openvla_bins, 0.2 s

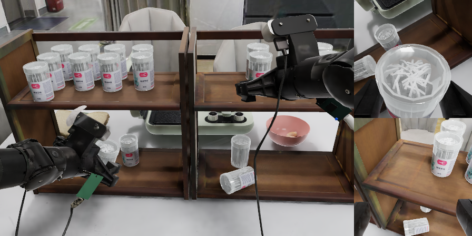R 162 -63 591, -23 -5 97, 96 -18 22, 83. L -160 91 719, 32 9 94, 82 48 -32, 49. Camera 604, -3 -86 -50

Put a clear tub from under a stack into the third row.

128 128 128 128 128 128 255 114 100 104 130 100 118 117
